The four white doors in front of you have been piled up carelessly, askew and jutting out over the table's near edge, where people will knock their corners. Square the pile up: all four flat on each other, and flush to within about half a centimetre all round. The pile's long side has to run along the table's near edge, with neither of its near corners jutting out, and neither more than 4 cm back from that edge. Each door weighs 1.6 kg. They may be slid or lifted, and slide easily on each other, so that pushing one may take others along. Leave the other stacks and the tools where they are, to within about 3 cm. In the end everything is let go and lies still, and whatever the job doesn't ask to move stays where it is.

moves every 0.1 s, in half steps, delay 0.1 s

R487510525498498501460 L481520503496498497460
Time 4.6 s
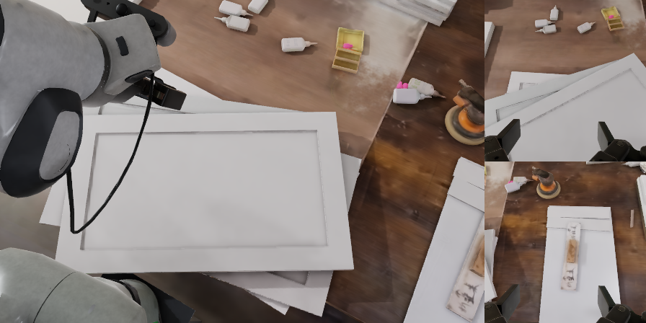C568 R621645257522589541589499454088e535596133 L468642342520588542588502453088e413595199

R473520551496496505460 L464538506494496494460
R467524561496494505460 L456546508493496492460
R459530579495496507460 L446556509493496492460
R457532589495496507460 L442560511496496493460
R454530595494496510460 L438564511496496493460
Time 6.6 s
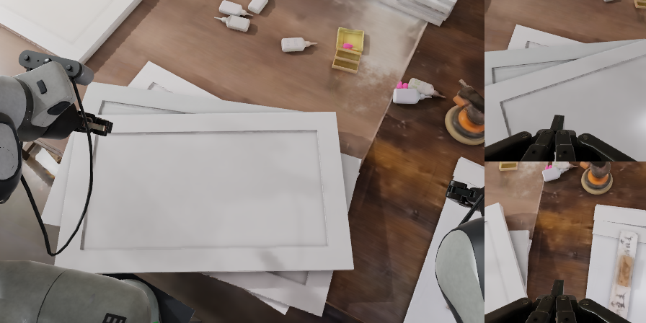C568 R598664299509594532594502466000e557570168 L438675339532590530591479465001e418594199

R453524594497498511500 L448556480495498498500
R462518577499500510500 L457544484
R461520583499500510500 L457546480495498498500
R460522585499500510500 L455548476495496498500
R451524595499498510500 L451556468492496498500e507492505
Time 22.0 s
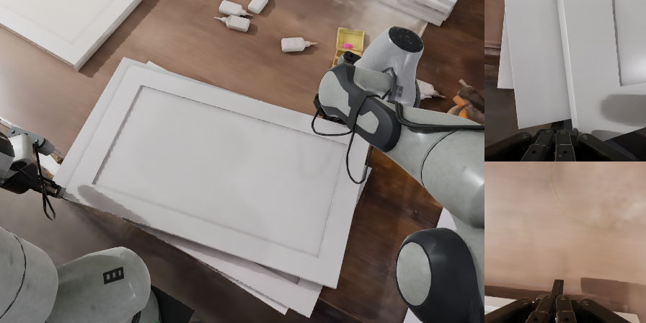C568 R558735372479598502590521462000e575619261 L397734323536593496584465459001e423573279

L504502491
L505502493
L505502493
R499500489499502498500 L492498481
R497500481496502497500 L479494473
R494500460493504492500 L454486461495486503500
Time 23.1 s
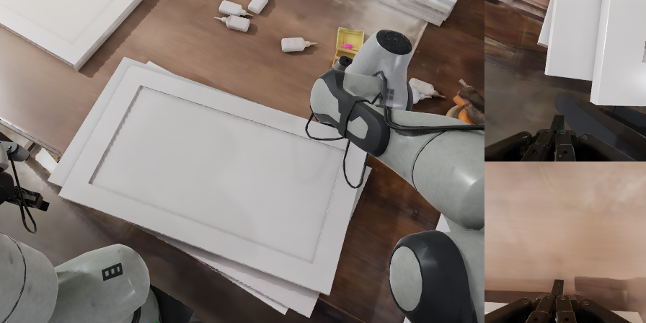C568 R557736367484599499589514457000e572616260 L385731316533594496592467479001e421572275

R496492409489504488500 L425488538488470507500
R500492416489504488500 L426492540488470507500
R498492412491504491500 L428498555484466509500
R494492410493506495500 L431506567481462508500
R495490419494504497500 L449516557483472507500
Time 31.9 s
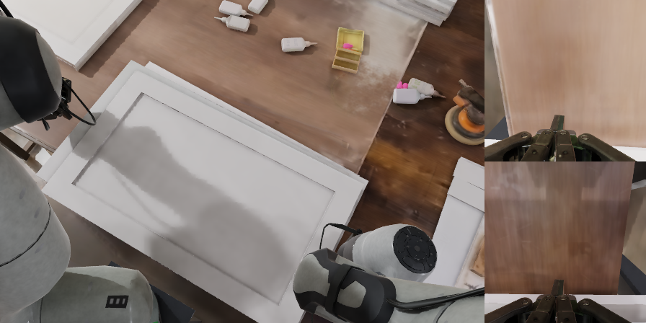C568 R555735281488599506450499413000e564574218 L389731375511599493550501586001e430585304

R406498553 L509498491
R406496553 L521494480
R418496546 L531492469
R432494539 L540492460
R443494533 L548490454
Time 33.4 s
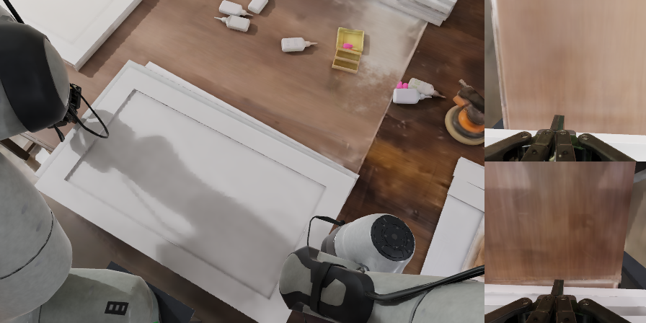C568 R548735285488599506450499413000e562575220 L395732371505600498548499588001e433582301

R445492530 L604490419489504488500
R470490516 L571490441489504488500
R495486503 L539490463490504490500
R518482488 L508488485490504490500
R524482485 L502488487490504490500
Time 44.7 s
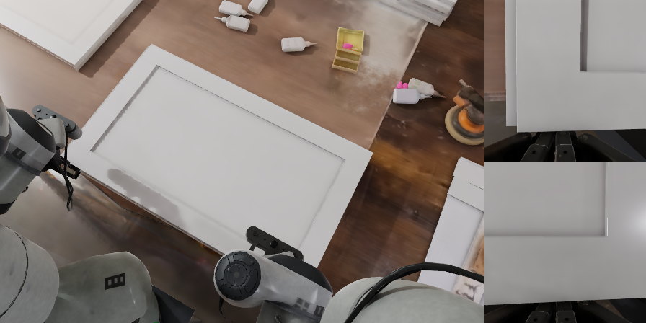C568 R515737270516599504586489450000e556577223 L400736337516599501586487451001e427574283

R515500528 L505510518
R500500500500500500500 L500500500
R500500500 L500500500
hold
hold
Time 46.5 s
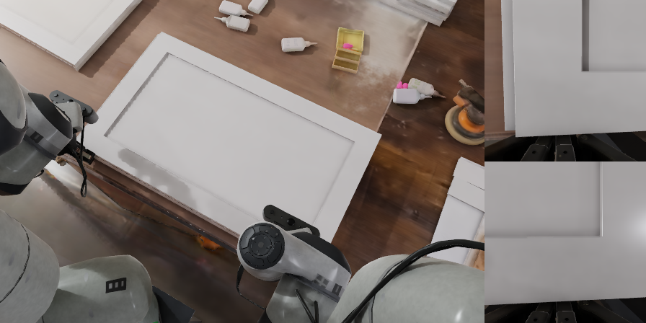C568 R524737282515599505586489450000e560578226 L407737348516599501586486451001e428576289

R486484469 L481482465
R483482464 L479480461
R474458448501508502500 L468468449498488501500
R471434434501520506500 L455456438494476501500
R475426432503524505500 L451450431494472501500
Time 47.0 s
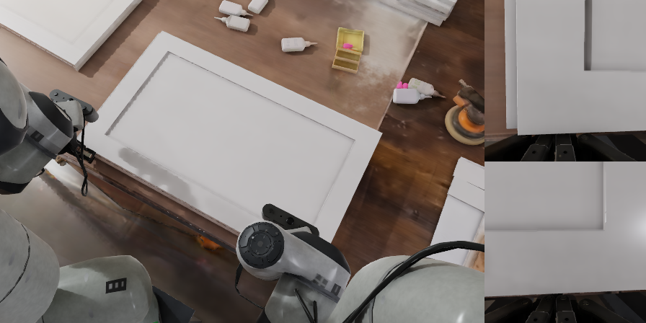C568 R522735281514599505585490449000e560577224 L406737348516599501587487453001e428576288

R491410441506530506500 L436450444491466500500
R508402452507534505500 L423454458491462500500
R518422461505528504500 L431464465491470500500
R536438478506526503500 L422472483491472500500
R549456489505526504500 L413480495489472501500
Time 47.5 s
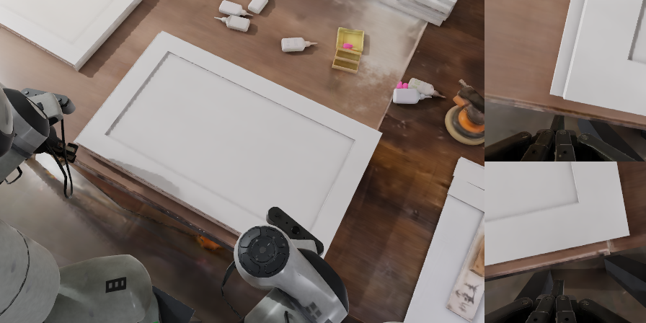C568 R518721276509600505574497433000e557571206 L396731347515599501595486473001e427574284

R554470496501528506500 L406484503489470501500
R568482509499528507500 L414492510488470502500
R577490520499528507500 L426502515486470503500
R582496526500528509500 L440508519486470503500
R563500516499522507500 L451510506486478503500
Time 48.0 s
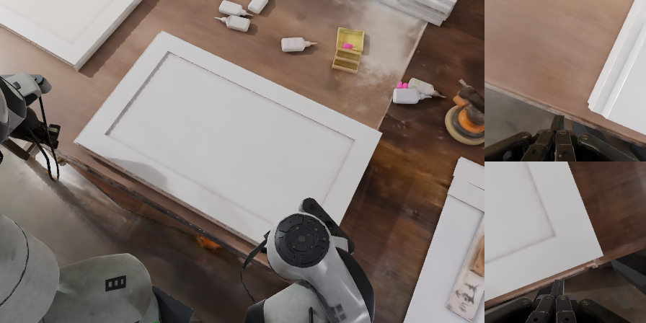C568 R530716281507600506561500421000e558569198 L386727355515599502599486493001e425575287

R558500519500522509500 L473510513486478503500
R554502523501524511500 L491508521486476503500
R560502531500526513500 L502506533486474503500
R546504525499520512500 L499504523488480504500
R548506531499520512500 L503506526488478504500
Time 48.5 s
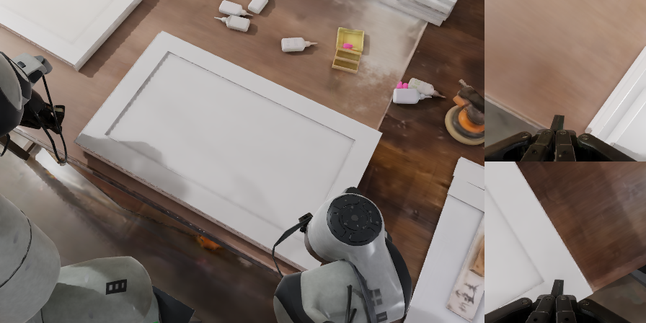C568 R545715287504600506548503412000e561569199 L388728366514599500598486510001e425579294

R547510536498522513500 L504506528487476505500
R552512542499526514500 L509506534487472505500
R538514536498522513500 L501504522487478505500
R541516537497522515500 L501506527487478505500
R542516541497524515500 L498506530487476505500
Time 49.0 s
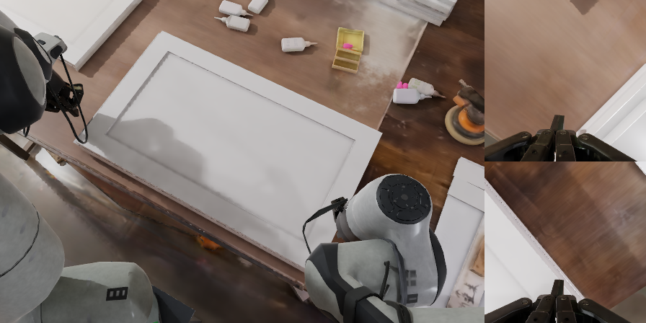C568 R558714294502600507535506406000e564569203 L396728378514599499596487526001e429582299

R552514545497526515500 L500504538487472505500
R538514536498520513500 L492504527488478507500
R538518536496522514500 L494506531488478507500
R535520536494524515500 L494506535488474507500
R537522539495526516500 L495504541486470508500
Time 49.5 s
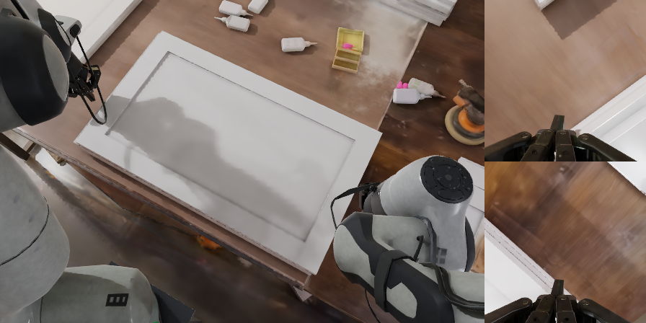C568 R571714302498600507520508402000e569571209 L405728389514599498590488541001e432585305

R533540537494534519500 L501508547486464508500
R523558531493538520500 L501512547487460509500
R506556519493530517500 L484512529489468508500
R487566514494534515500 L473520510489468508500
R474564512495536512500 L464524492490466507500
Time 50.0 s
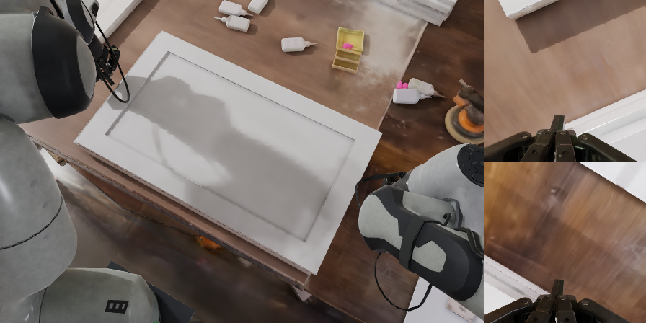C568 R581720307493600506502506400000e574574217 L415730401513599496579492560001e436591312

R468558508496534509500 L458522482489468506500
R465552507496536509500 L455520476489464506500
R465546507498538508500 L455516476492462507500
R465536507497534506500 L453512476492466507500
R465532507497534506500 L453512476494466506500
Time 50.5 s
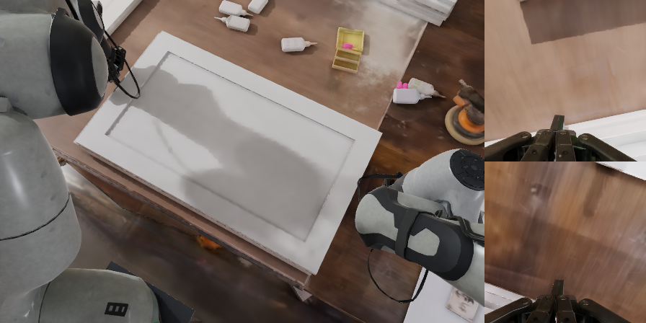C568 R580728308491599505483504402000e577578224 L418734402513599495565496576001e438594315

R465528507497536506500 L453512476495464507500
R467526506497536506500 L453512476495466507500
R466528505497538506500 L453510476495476507500
R466528505497538506500 L450506475497486506500
R466528505498536505500 L450502475496492505500
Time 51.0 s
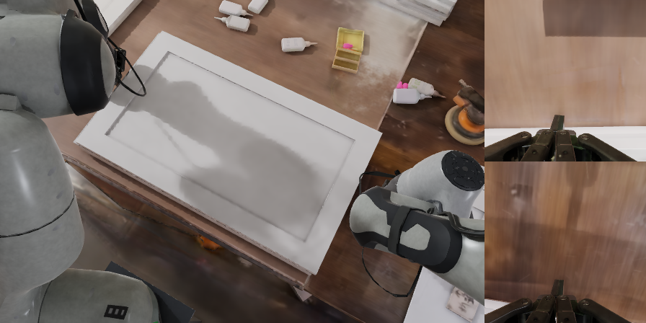C568 R579731309491599505464502407000e576579227 L419736401513599495551498586001e439595316

R468522504498526505500 L450500475497494504500
R470518503498516505500 L448500476497496504500
R473514501498510505500 L448500476497496504500
R476512502500508504500 L455498476
R475512500500508504500 L469498480
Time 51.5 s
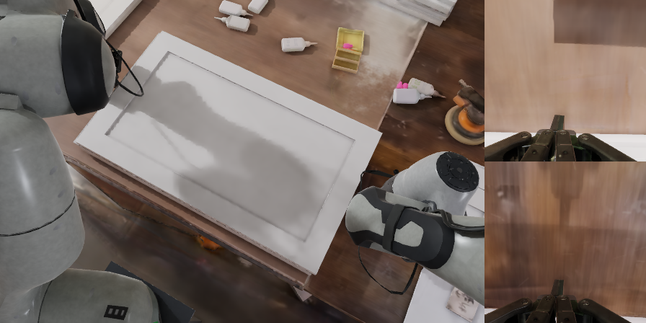C568 R578733309491599506455501411000e576580229 L415736401512599495548499588001e439595316

R472512499500508504500 L487498484
R475510500499506503500 L500496491
R481508499 L504496495
R493504499 L504494498
L504494498
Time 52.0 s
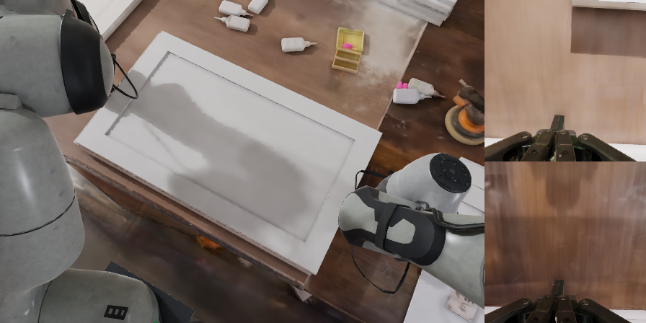C568 R575734309489599506452500412000e575581230 L412737399511599494547500588001e439595316

R506498499 L504494498
R504498500 L504494498
L504494498
L501494497
L498494496
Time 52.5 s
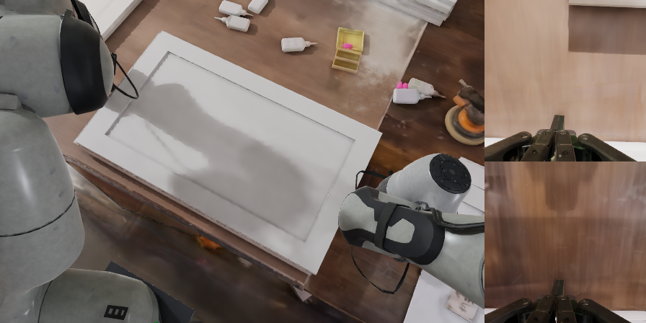C568 R575735309490599506451500413000e575581230 L413737399511599494548500588001e439595316

L498496496
hold
hold
hold
hold
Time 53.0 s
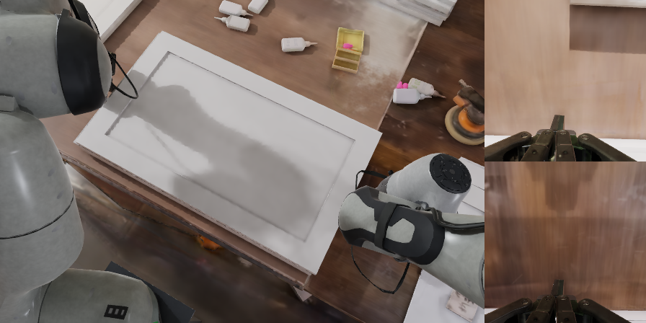C568 R575734310490599506451500413000e575581230 L413736398511599494548500588001e438594315

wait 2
R491504509 L498502501
R484510520499500498500 L499504503498502501500
R476514531
R472520536 L499504503
R476522531 L500502504
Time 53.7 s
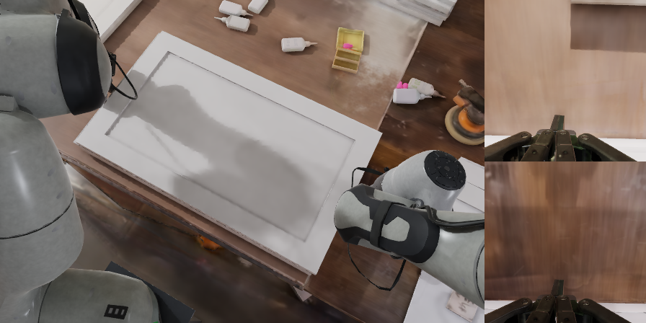C568 R572734312489599507452501412000e574582231 L412736398511599493549500587001e438594315

R482522526 L498502505
R486518521 L498502505
R487514518 L498502505
R481512519 L498502505
R473510521 L498502505
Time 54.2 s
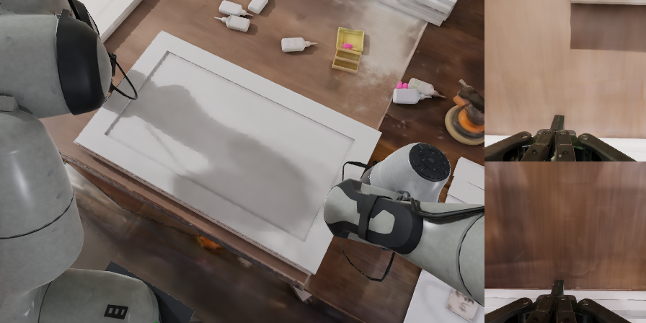C568 R568736316490599507451501413000e572584234 L413736398511599493549500587001e438594315

R466510525498500501500 L500504509
R462510530500500504500 L504504512
R453510535 L506506515
R444510539 L508508519
R440510544 L508510519
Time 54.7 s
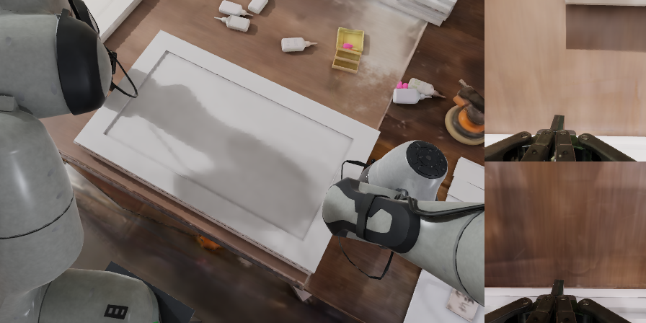C568 R568736316490599506451500413000e572584235 L413735399512599494550500587001e438594316

R433510548 L507512521
R431510549 L513512511
R427510551 L518514504
R430512547 L522514495
R433512545 L527512490
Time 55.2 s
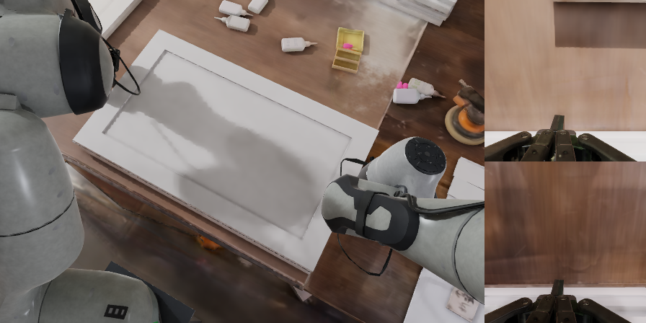C568 R567735317489599505451499413000e572584235 L415735401512599493551500586001e439595316

R440512540 L528512485
R446514534 L530512479
R446514534 L538512473
R446514534 L545510469
R446514534 L552510463496496497500
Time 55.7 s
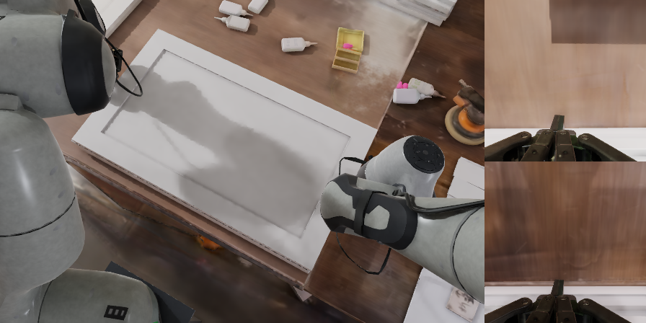C568 R566735318489599505451499413000e571584235 L416736401511599494551499586001e439595316

R446514534 L562508455494496494500
R446514534 L570506449493496492500
R446514534 L578506442493496492500
R446514534 L587508437493496492500
R446514534 L595508432492496493500
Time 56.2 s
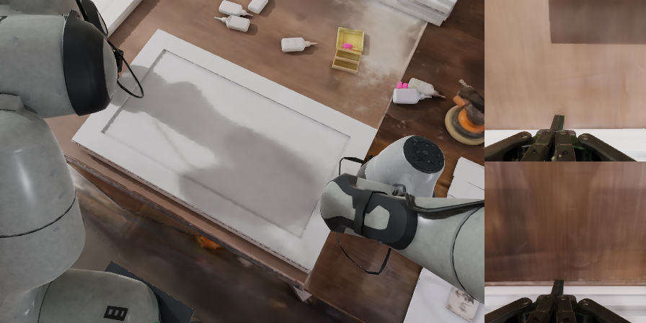C568 R566735318489599505451499413000e571584235 L416736401510599495551499586001e440595316

R446514534 L599506431491494491500
R446514534 L599504431491494491500
R444514535 L601504430490496490500
R444514535 L602504429489496488500
R444514535 L602504429487496489500
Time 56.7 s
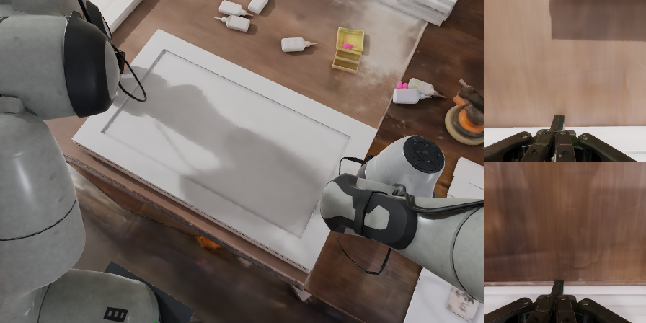C568 R566735318489599505451499413000e571584235 L417736401508600498551498586001e441594315

R446514534 L602504429487496489500
R469510519 L601504430486496487500
R495508503 L601504430486498487500
R519506485 L599504431486498487500
R524506482 L597504432486498487500
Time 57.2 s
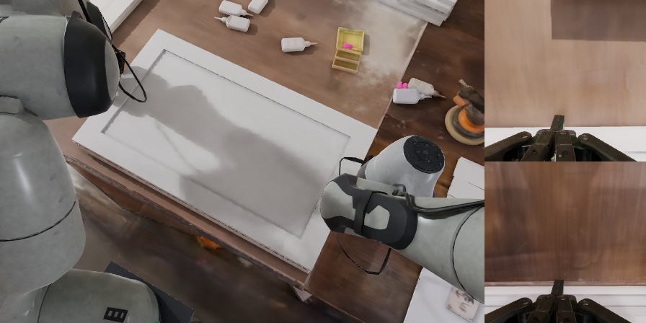C568 R567735318489599505451499413000e572584235 L418736400508600498550498586001e441594315

R536480474506498506500 L595504432486498487500
R544456467507498508500 L592504434486496487500
R545434466507498510540 L564504450487496489500
R544418463507498510540 L537502467487496489500
R535412460505498509540 L511502483487496489500
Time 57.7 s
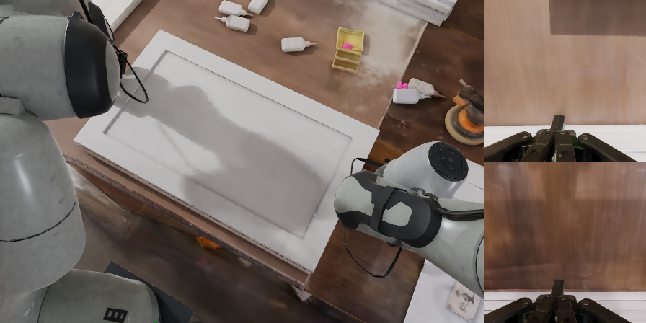C568 R572732317485598509450500413007e575582232 L419736400508600498551498586001e441593315

R522428461502496508540 L505502488487496489500
R520416462503496510540 L495476498491510491500
R518404463504496512540 L485452510497524495500
R523388463505496513536 L479420520503536496500
R527376462508498514523 L476392522506540499500
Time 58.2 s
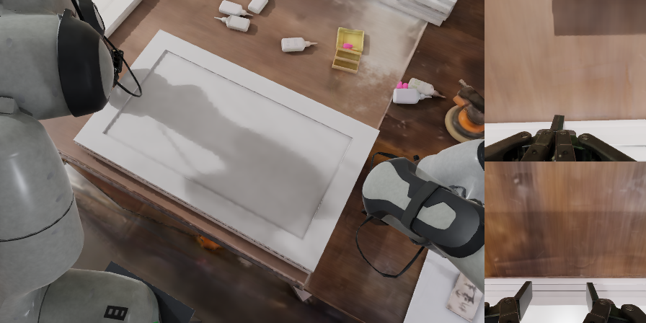C568 R577716314478597512450500413077e574575219 L416731400511599491558500582001e439592314

R521406464505498509510 L494386526506542499500
R514442467505498504500 L515392528506542499500
R504476470 L548426533504538500500
R500498475 L571460539504536500500
R500504479 L584486541503532501500
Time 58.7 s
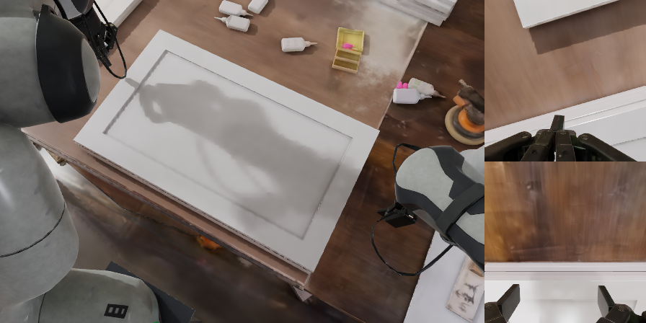C568 R580703312475596515450501413088e572571208 L417714406510599492575498567001e438588310

R502502483 L589502543503532501500
R502500487 L587508548503530501500
R504496491 L586512554504530503500
R504494495 L561514545501522502500
R501494497 L561516546501522502500
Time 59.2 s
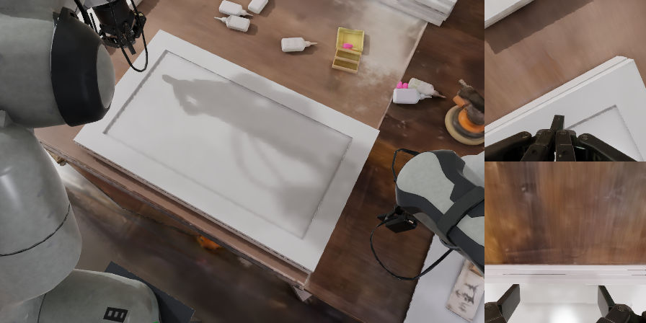C568 R580705310474595515451500413088e572571208 L435712414508599493586497550001e442590311

R499494498 L564514547501524502500
R497498499 L576514552501526502500
L563514545501522502500
L569514547501522502500
L572514550501524502500
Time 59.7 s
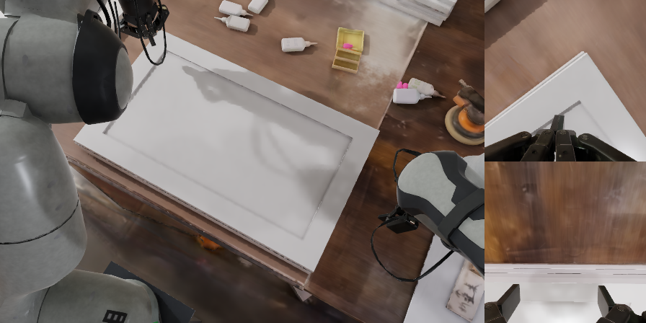C568 R580704309474595515451500413088e571570207 L447712420507599492592497538001e446594315

L580514555501528502500
L566514546501522502500
L570516549501522502500
L572516550501524502500
L580516555501528502500
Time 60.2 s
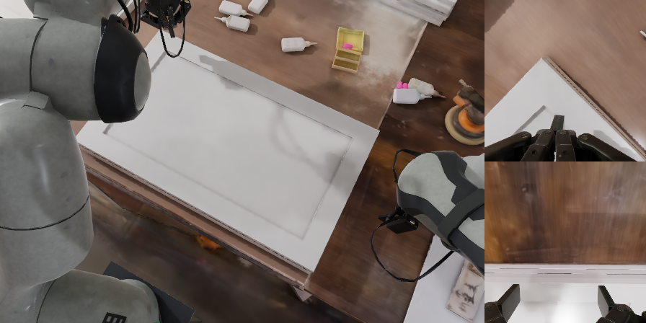C568 R580704309474595515451500413088e571570207 L458712426505600492596497527001e450599319

L586528558504534503500
L589542559504540503500
L566542546503532501500
L547566536501532502500
L529580528501534502500
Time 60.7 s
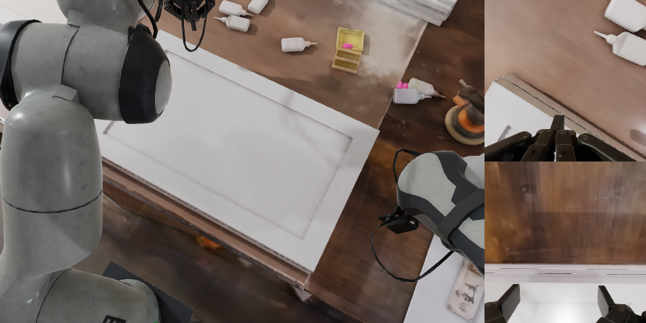C568 R580704309474595515451500413088e571570207 L472715434502600493600498507001e454608324

L518570520501528502500
L514570513503530501500
L511562512503532501500
L510550510504528498500
L508546507504532498500
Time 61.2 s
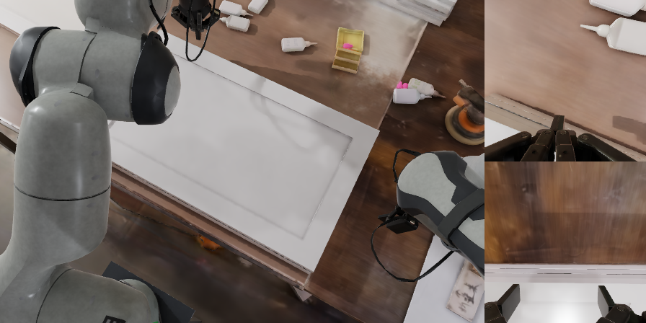C568 R580704309474595515451500413088e571570207 L473726434499600491599500487001e455615328

L507542505504532498500
L506536503504528498500
L506534499504530498500
L506534494502532499500
L505530493502530499500
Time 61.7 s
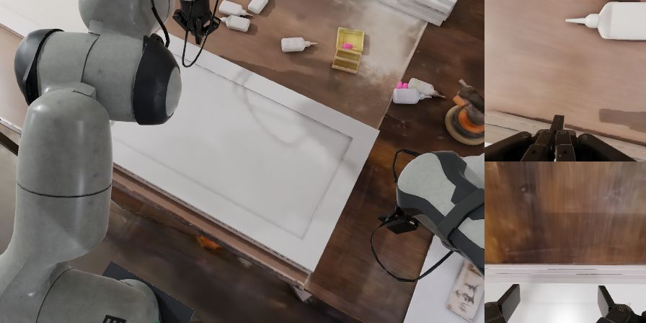C568 R580704309474595515451500413088e571570207 L473730435497600492596500471001e455617329

L506530490502530499500
L504530491502530499500
L506530490501530497500
L507524492503522496500
L509520495503512496500
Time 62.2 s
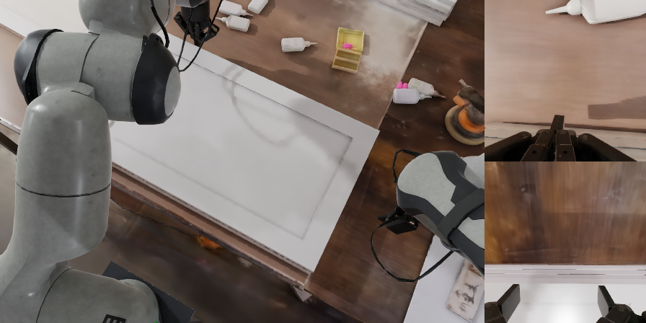C568 R580704309474595515451500413088e571570207 L472733433495600492589501454001e455617329

L507516496503506496500
L509512495
L510512497
L510512497
L507510496
